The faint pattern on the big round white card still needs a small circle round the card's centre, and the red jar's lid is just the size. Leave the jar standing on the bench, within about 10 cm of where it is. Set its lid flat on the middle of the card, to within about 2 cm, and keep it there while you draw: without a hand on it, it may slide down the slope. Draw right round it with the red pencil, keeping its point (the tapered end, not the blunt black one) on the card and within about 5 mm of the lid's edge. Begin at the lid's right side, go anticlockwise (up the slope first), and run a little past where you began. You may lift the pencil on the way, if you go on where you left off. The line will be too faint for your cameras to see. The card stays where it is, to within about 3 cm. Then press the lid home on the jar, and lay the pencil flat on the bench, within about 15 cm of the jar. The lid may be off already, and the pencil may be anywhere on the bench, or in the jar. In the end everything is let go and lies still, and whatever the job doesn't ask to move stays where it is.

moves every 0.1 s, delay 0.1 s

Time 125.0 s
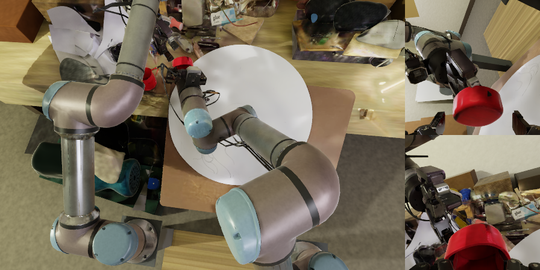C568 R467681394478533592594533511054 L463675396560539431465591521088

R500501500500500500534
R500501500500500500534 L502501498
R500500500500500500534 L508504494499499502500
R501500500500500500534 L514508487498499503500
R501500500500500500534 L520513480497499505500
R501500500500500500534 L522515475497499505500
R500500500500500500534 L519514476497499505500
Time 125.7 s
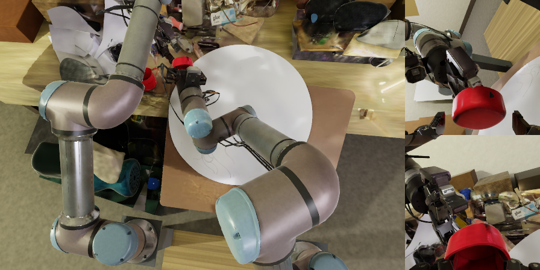C568 R467681394478533592594533511054 L465677393560540431463591520088

R500500500500500500534 L514510482498499504500
R500500500500500500534 L508507488
R500500500500500500534 L505504494
R500500500500500500534 L503502497
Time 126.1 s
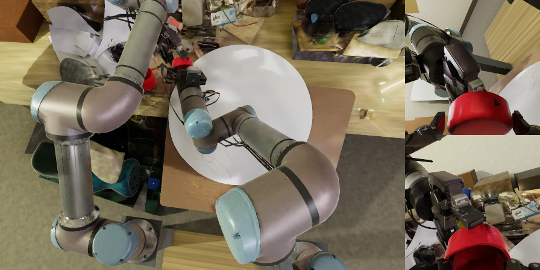C568 R467681394478533592594533511054 L469679389559541430460590519088

R500500500500500500534 L502501499
R500500500500500500534 L501501499
R500500500500500500534 L501501500500500500460
R500500500500500500534 L500500500500500500460
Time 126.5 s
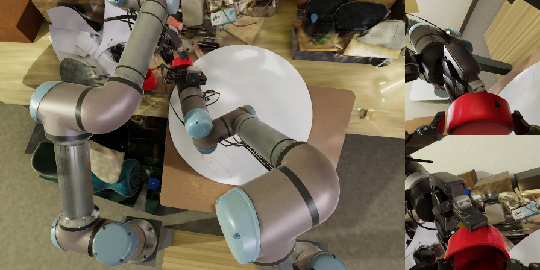C568 R467681394478533592594533511054 L469680388559541430459589518088

R500500500500500500534 L500500500500500499460
R500500500500500500534
R499501499499499500534 L499500501500500500460
R499501499499499500534 L499500501500500500460
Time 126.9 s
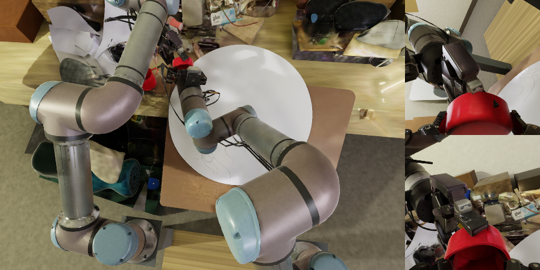C568 R468681394478532592594533511054 L469680388559541431459589518083

R499501499499499500534 L499500501500500500460
R500501500499500500534
R500502500500500500534
R500502500500500500534
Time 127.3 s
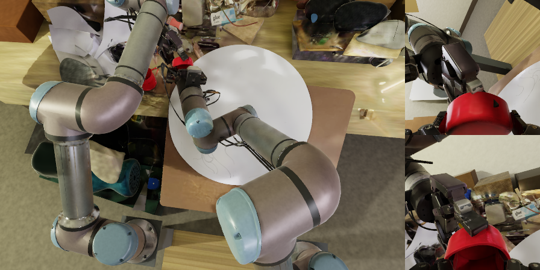C568 R468680394477533592594533512054 L469679388559541431459589518083

R500502500500500500534
R500502500500500500534
R500502500499500500534 L499502501
R500503499499500500534 L499502501
R500503499499500500534
R500502499499500500534
R500502499500500500534
R500502500500500500534
R500501500500500500496
hold
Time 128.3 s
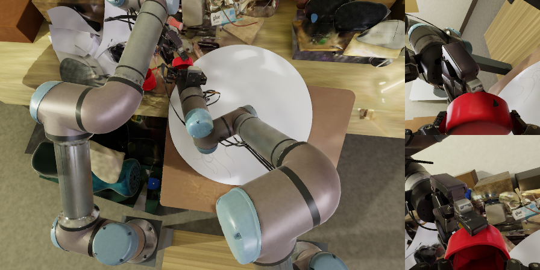C568 R468681394477533592594533512054 L469680388559541430459589518083

hold
hold
hold
hold
hold
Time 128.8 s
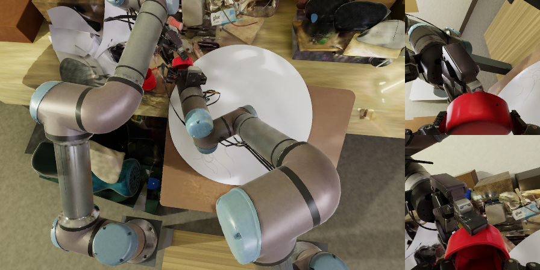C568 R468681394477533592594533512050 L469680388559541430459589518083

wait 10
R500502488
R501506467
R502508456
R502506461
R501503472
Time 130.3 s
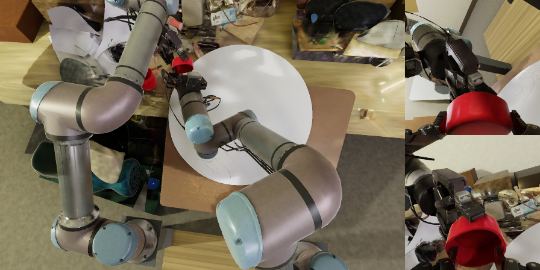C568 R468683388477533592594533511050 L469680389559541431459589519083

R501500484
R500499492
R500498496
R500497498
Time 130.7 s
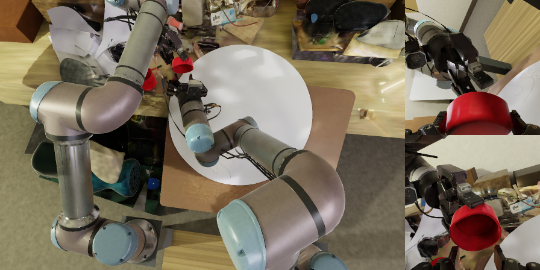C568 R468684383477533592594533511050 L469680389559541430459589518083

R500497499
R500498500
hold
hold
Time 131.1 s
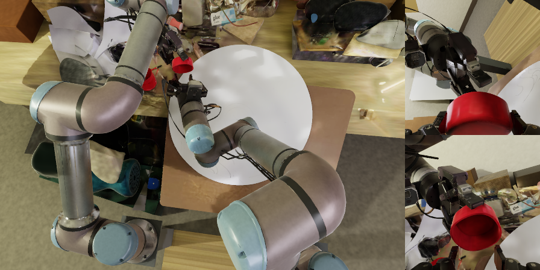C568 R468683382477533592594533512050 L469680389559541430459589518083

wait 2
L499501501501501499490
L494506504505502497490
L487514509511504493490
L478524515519506489490
L468534521526508485490
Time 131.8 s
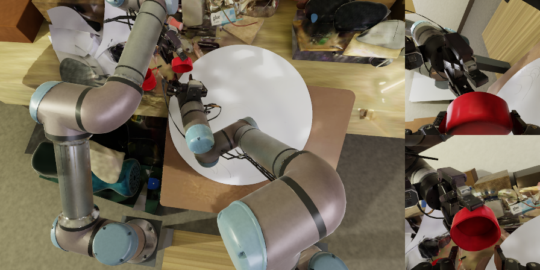C568 R468683383477533592594533512050 L468681389559542431462590522083

L459542527534510482490
L450547531540513480490
L443552534546515480490
L437554536549518480490
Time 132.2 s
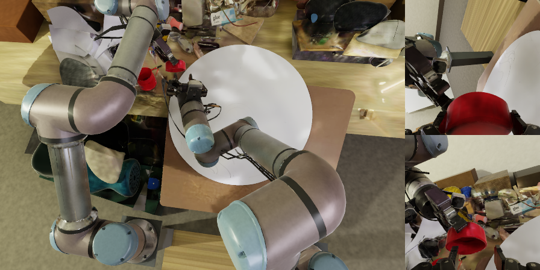C568 R468683383477533592594533512050 L459691395560551438477585547083

L433555536552520482490
L430554536553522484490
L429552534553522486490
L429548531551523489490
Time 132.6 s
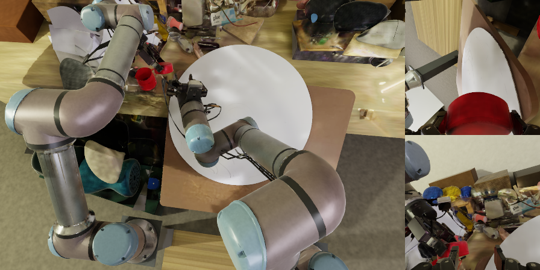C568 R468683383477533592594533512050 L444704404561564453499560580083

L432543528548522492490
L437537524543520495490
L444530520537518497490
L454523515530515498490
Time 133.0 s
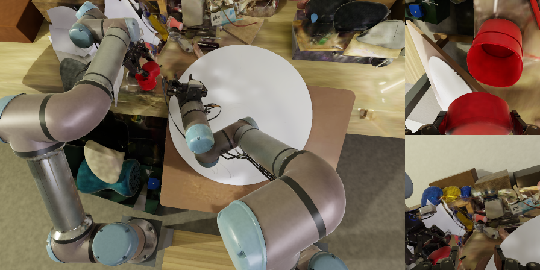C568 R468683383477533592594533512050 L428715411560574470519523595083

L466516511522511499490
L478510507515507500490
L487506504509504500490
L493503502505502500490
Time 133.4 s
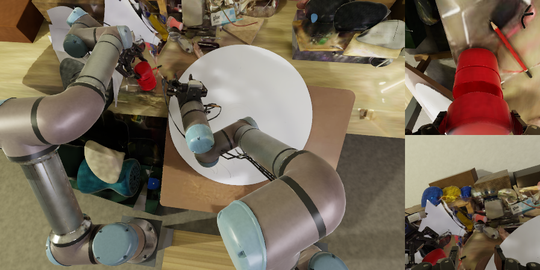C568 R468683383477533592594533512050 L419719415559578480529503596083

L496502501
L498501500
hold
hold
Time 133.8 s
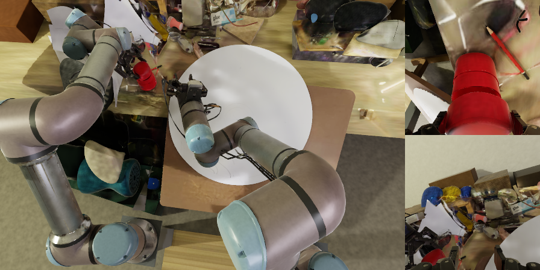C568 R468683383477533592594533512050 L418720415558579481530500595083

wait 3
L500504500
L499507500
L499510500
L499512500
L499514500
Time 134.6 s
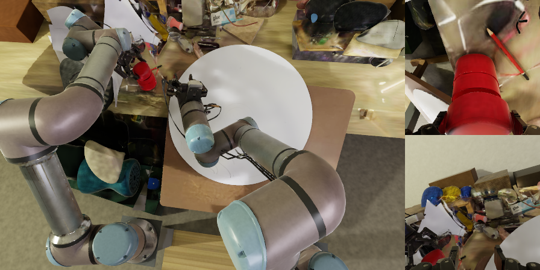C568 R468683383477533592594533512050 L418720415558579482530499595083

L500515500
L500513500
L500513500
L500512500
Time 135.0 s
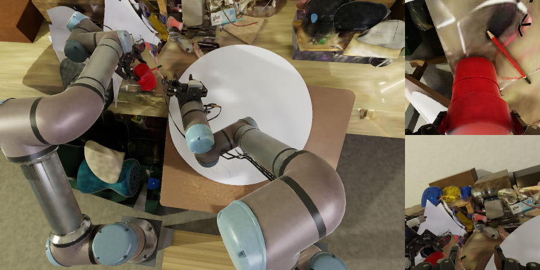C568 R468683383477533592594533512050 L417723415558579482530499595083

L500511500
L500511500
L500510500
L500509500
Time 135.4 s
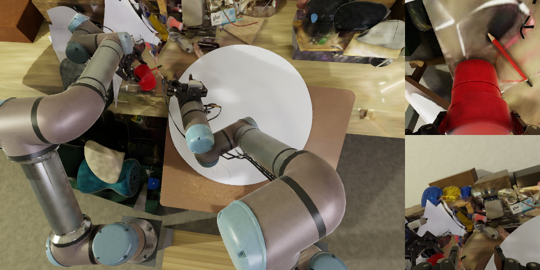C568 R468683383477533592594533512050 L417725415558579482530499595083

L500508499
L500508499
L500508499
L500508500
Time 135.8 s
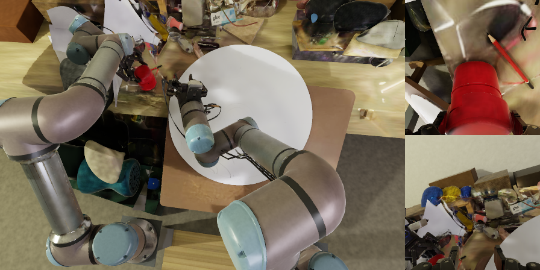C568 R468683383477533592594533512050 L417726415558579482530499595083

L501507500
L501507500
L501507500
L501507500
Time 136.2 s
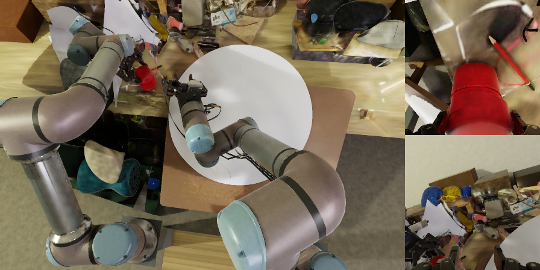C568 R468683383477533592594533512050 L417727415558579482530499595083

L501508500
L501508499
L501508499
L501507499
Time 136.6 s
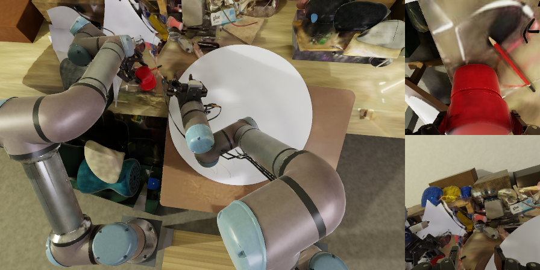C568 R468683383477533592594533512050 L417728415558579482530499595083

L500506499
L500506499
L500505499
L501505499
L501505499
L501504499
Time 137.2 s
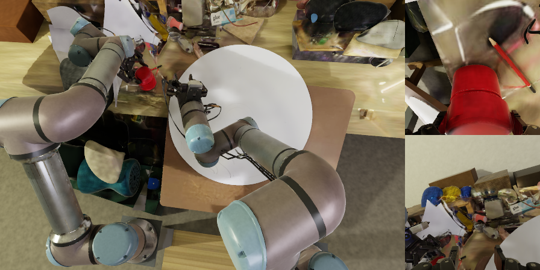C568 R468683383477533592594533512050 L417729415558579482530499595083

L501504499
L501503500
hold
hold
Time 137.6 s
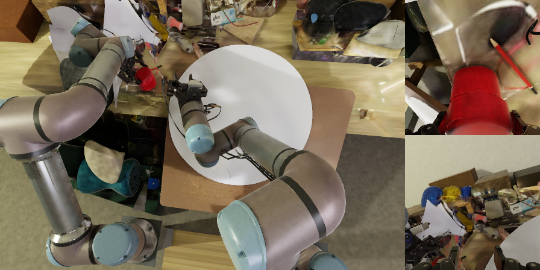C568 R468683383477533592594533512050 L417730415559579482530499595083

hold
L500499500
L500496500
L500496500
L500496500
L500497500
L500497500
L500497501
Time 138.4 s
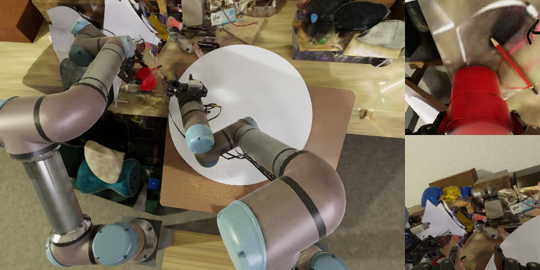C568 R468683383477533592594533512050 L417729415559579481530500595083

L500497501
L500497501
L500498501
hold
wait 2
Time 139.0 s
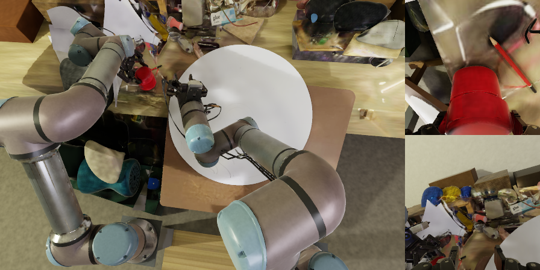C568 R468683383477533592594533512050 L417729415558579482530500595083

hold
L500502500
L500503500
L500504500
L500504499
L500504499
L500504498
L500504499
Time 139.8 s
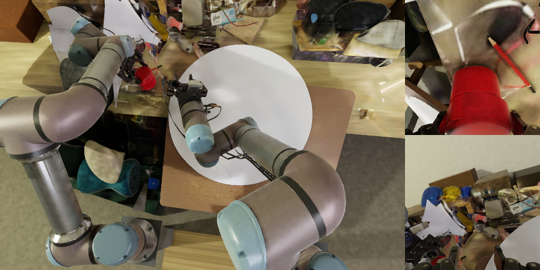C568 R468683383477533592594533512050 L417729415558579482530499595083

L500503499
L500503499
L500503499
hold
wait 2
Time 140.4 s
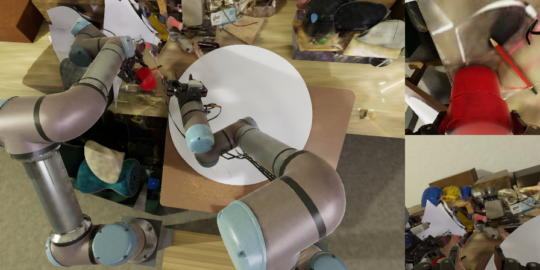C568 R468683383477533592594533512050 L417730415558579482530500595083

L500500500500500500514
L499499500500500500505
L499498500500500500505
L499497500500500500505
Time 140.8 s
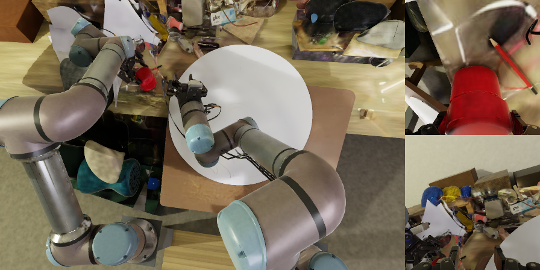C568 R468683383477533592594533512050 L417730415558579482530500595083

L497492501500500500505
L496486502
L494481503
L493477503
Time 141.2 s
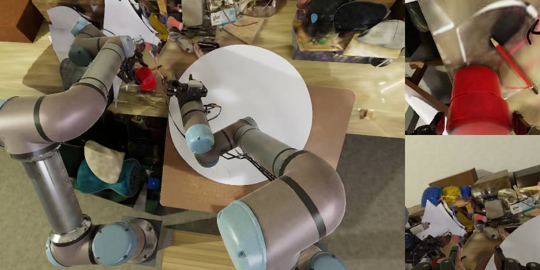C568 R468683383477533592594533512050 L417729415559579481530500595088

L492474503
L492472503
L492472503
L492472503
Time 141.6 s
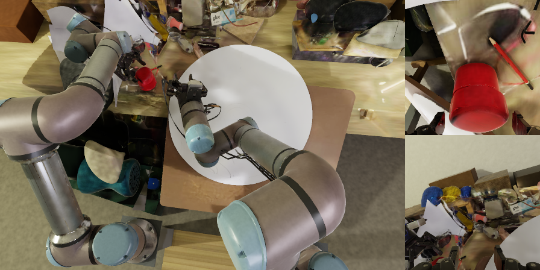C568 R468683383477533592594533512050 L415724415559579481530500595088

L492472503
L492472504
L492472504
L492472504
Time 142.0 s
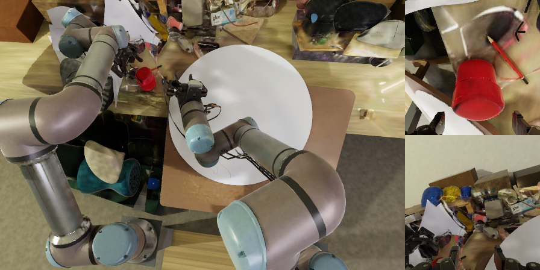C568 R468683383477533592594533512050 L414719416559579481530500595088

L494478503
L496483502
L497488501
L498491501
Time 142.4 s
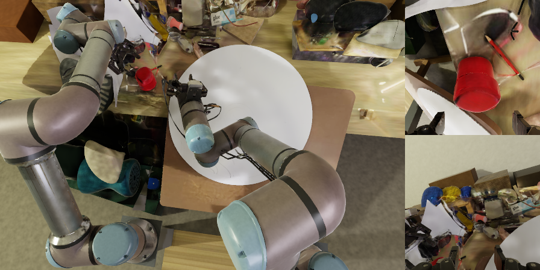C568 R468683383477533592594533512050 L413715416559579481530500595088

L498493501
L499494501
L499496501
hold
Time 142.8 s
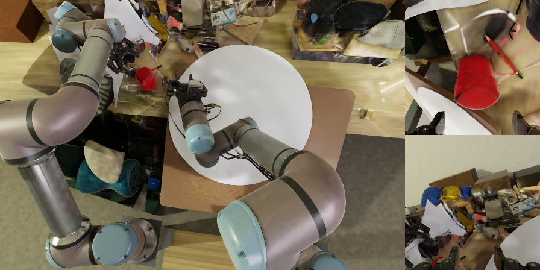C568 R468683383477533592594533512050 L412713417559579481530500595088

hold
hold
hold
hold
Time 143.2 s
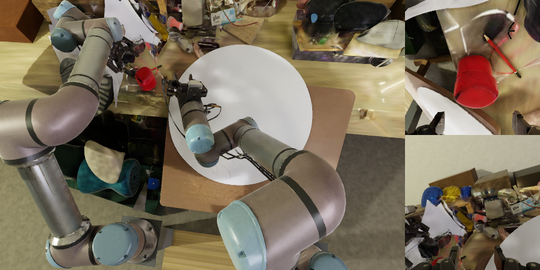C568 R468683383477533592594533512050 L412712417558579482530499595088

hold
hold
hold
hold
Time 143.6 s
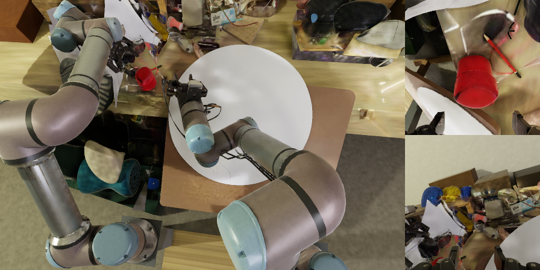C568 R468683383477533592594533512050 L412712417558579482530499595088

hold
hold
hold
hold
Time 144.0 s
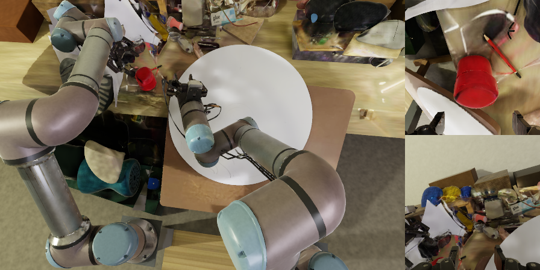C568 R468683383477533592594533512050 L412712417558579482530499595088

hold
hold
hold
hold
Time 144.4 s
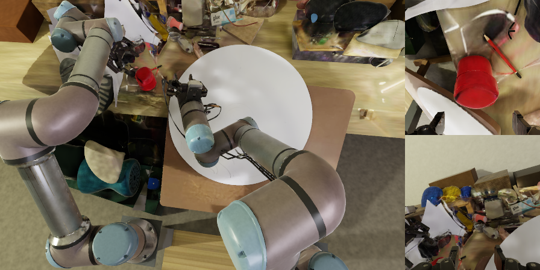C568 R468683383477533592594533512050 L412713417558579482530500595088

done
